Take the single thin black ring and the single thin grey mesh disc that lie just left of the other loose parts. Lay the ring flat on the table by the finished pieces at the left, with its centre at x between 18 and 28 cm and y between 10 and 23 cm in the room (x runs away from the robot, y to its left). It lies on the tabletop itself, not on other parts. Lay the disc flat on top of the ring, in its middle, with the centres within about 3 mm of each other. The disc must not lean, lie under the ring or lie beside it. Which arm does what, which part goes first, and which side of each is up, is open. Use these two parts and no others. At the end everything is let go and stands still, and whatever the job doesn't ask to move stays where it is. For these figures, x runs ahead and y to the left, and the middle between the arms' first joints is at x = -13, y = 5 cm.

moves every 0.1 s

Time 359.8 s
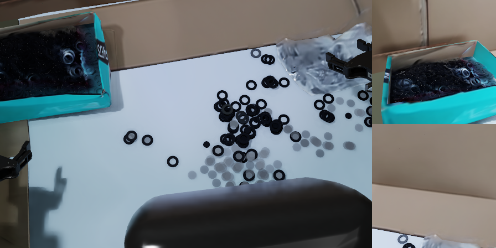C570 R574697361464559572590502543064e585657252 L420697313510560579599501487063e444651205

L514506500495499500474
L528512501490499501474
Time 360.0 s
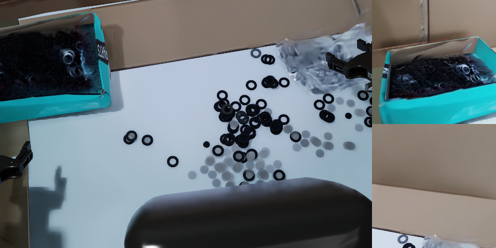C570 R574697361464559572590502543064e585657252 L423699312509564576599500489047e445652206

L537513502488500502484e503504507
L522508502492500502500e493499501
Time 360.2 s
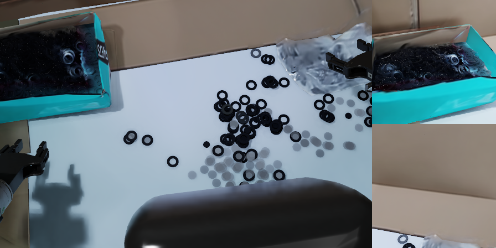C570 R574697361464559572590502543064e585657252 L430701313508570571599498490038e446653207

L521508501493501503500
L526511500490499502500
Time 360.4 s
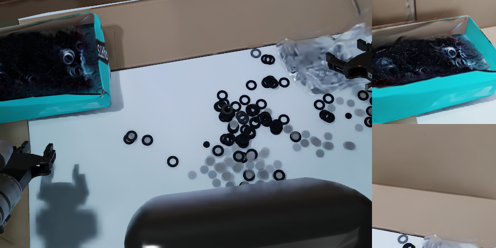C570 R574697361464559572590502543064e585657252 L433703313506575566600500491038e446653209

L538511502488500501500e502509524
L523506503492500501500e490503515
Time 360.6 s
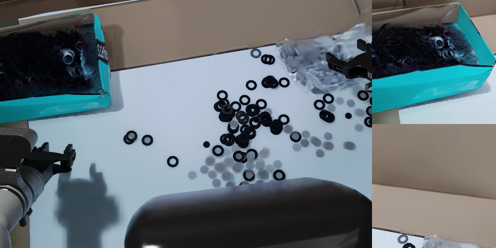C570 R574697361464559572590502543064e585657252 L441705313507579560600498492038e447655214

L521506503493502502500
L526510500490500502500
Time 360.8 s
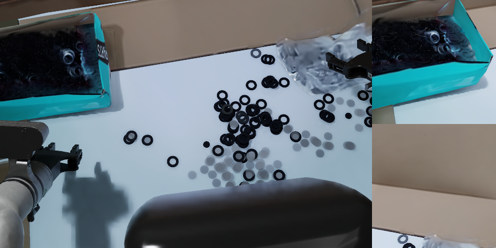C570 R574697361464559572590502543064e585657252 L444707313505583555600499492038e446656218

L538511502488500501500
L524507502492500501500e492503525
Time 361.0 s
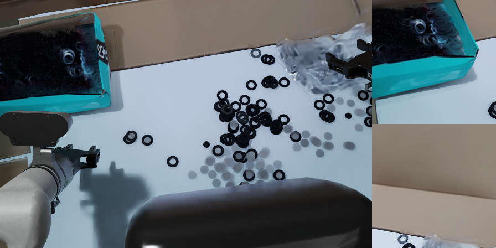C570 R574697361464559572590502543064e585657252 L450709313505587550600499493038e449658223

L524506503493500501500e488501526
L526511501490500503500
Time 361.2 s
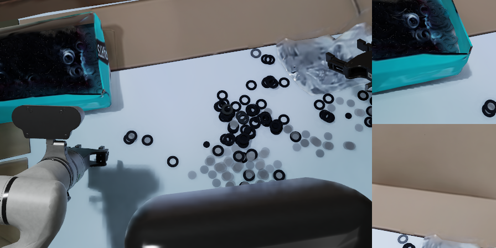C570 R574697361464559572590502543064e585657252 L455712314503590543600499494038e446658230

L537512502488501502500
L525506502492500500500e499498530
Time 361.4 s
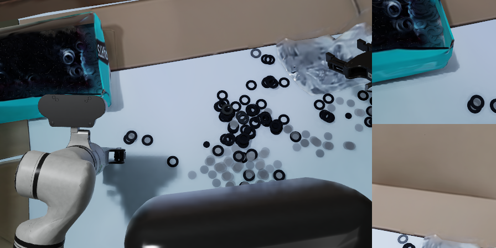C570 R574697361464559572590502543064e585657252 L462714314503593536600498494038e448658237

L523506503493500501500e498496529
L526512501490500502500
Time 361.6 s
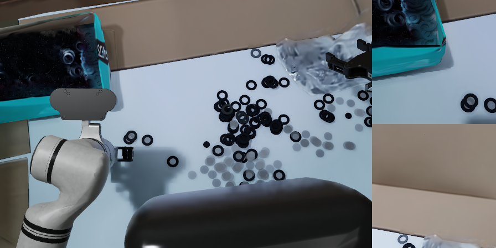C570 R574697361464559572590502543064e585657252 L466716314502595530600499496038e448657243

L536513502489501501500
L525508502493501501500e500491532
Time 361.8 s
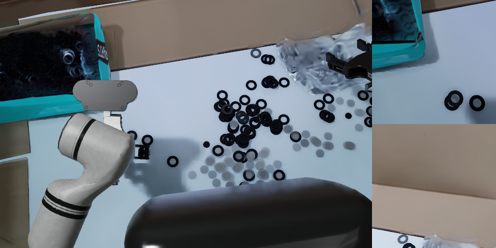C570 R574697361464559572590502543064e585657252 L473719314502597523600499496038e449655251

L524508502492501501500e503489531
L524512502490500501500
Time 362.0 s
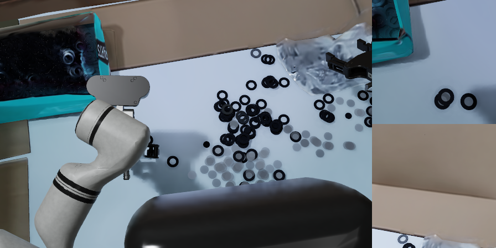C570 R574697361464559572590502543064e585657252 L477721314501599516600500497038e450653257

L528510503492500501500
L525508502494500500500
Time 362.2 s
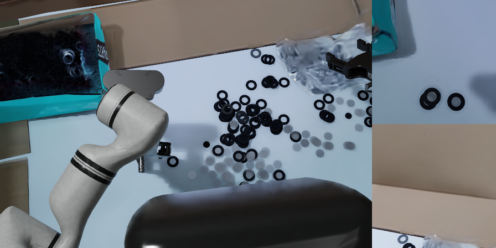C570 R574697361464559572590502543064e585657252 L481723315500599512600500498038e452651262

L517506502495501500500
L513505502496500500500
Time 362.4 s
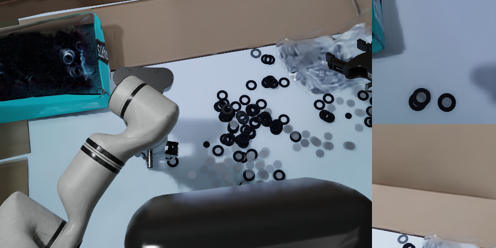C570 R574697361464559572590502543064e585657252 L485725315500600507600500497038e454649267

L513504502497499500500e501488518
L512504501497500500500e499488517
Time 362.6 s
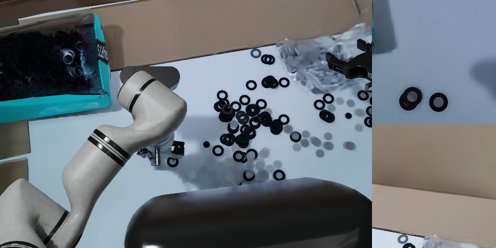C570 R574697361464559572590502543064e585657252 L487726315501600504600500498038e454647270

L507503503
L506502502499500500500
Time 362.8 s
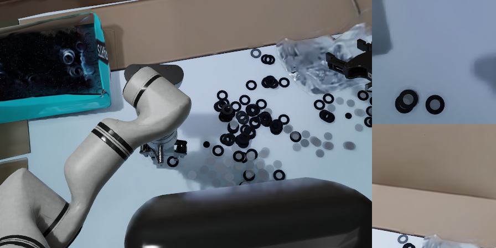C570 R574697361464559572590502543064e585657252 L488726315500600504600500497038e454645271

L505502501
L506502500498500500500e498490513
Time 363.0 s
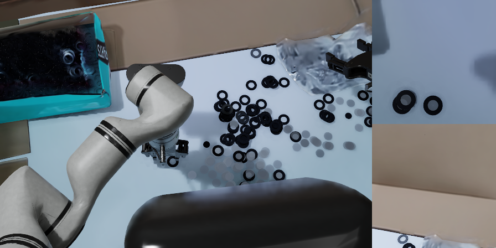C570 R574697361464559572590502543064e585657252 L489727315500600502600500498038e455644273

L507503500e497487515
L505502503499500500500
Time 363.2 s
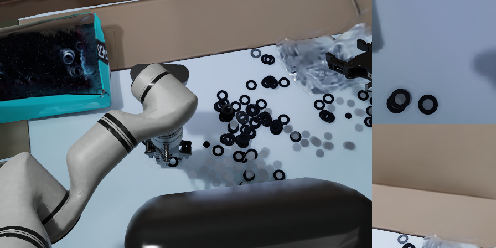C570 R574697361464559572590502543064e585657252 L491728315500600501600500498038e455642275

L503501502
L502500501
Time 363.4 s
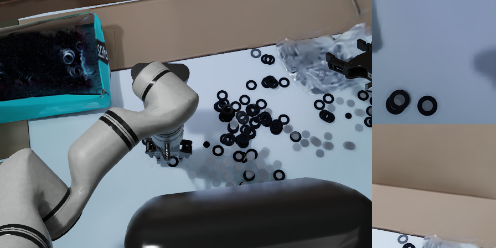C570 R574697361464559572590502543064e585657252 L491728315500600500600500498038e455641276

L502499501e498495505
Le498496505
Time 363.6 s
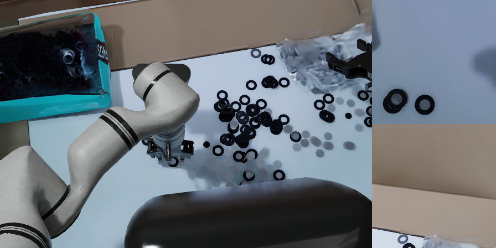C570 R574697361464559572590502543064e585657252 L491728315500600500600500498038e455641277

hold
hold
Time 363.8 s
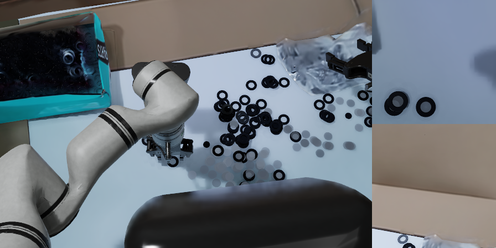C570 R574697361464559572590502543064e585657252 L491728316500600501600500498038e454640277

hold
hold
hold
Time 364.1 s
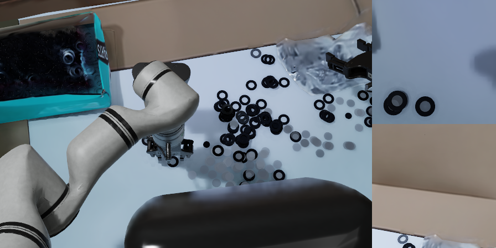C570 R574697361464559572590502543064e585657252 L491728315500600500600500498038e454640277

hold
hold
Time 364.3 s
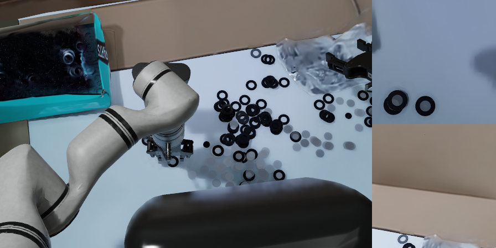C570 R574697361464559572590502543064e585657252 L491728315500600500600500498038e454640277

hold
L501502498
L502503496
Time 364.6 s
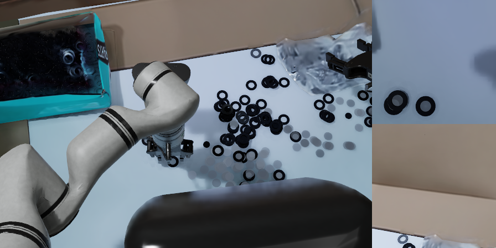C570 R574697361464559572590502543064e585657252 L491728315500600500600500498038e454640277

L502503496
L502504497e496494506
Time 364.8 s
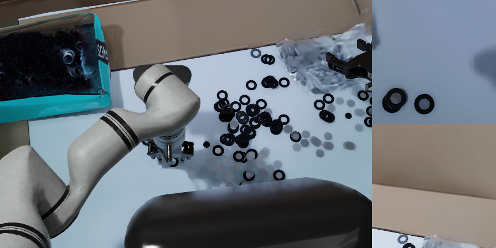C570 R574697361464559572590502543064e585657252 L492729314500600500600500498038e454640277

L502505497e495493507
L500503500
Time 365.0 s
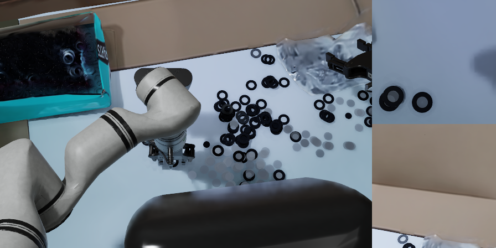C570 R574697361464559572590502543064e585657252 L492730314500600500600500498038e453639278

L500503500
L500503500
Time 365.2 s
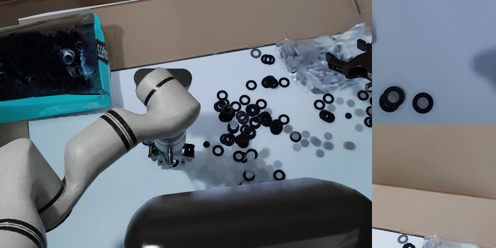C570 R574697361464559572590502543064e585657252 L492730314500600500600500499038e453639278

L500503499e499494506
L501503499e498492507
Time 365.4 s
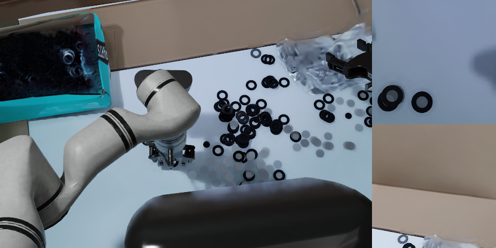C570 R574697361464559572590502543064e585657252 L492731313500600500600500498038e452638279

L500502501
L500500500
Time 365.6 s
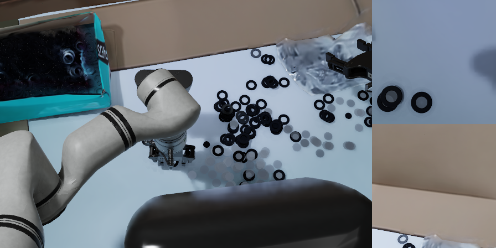C570 R574697361464559572590502543064e585657252 L492731314500600500600500498037e452637280

hold
hold
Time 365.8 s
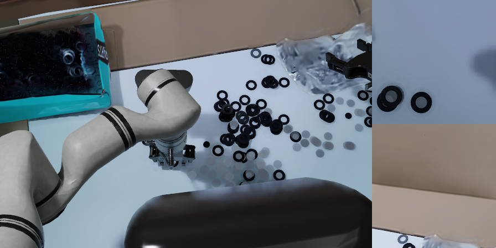C570 R574697361464559572590502543064e585657252 L492731314500600500600500498037e452637280

hold
L500501500
L500502500
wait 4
L500502500500500500491
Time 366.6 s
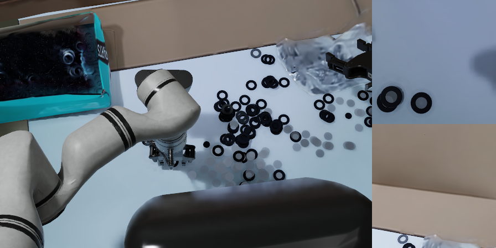C570 R574697361464559572590502543064e585657252 L492731314500600501600500498036e452637280

L500502500500500500491
L500501499499500500482
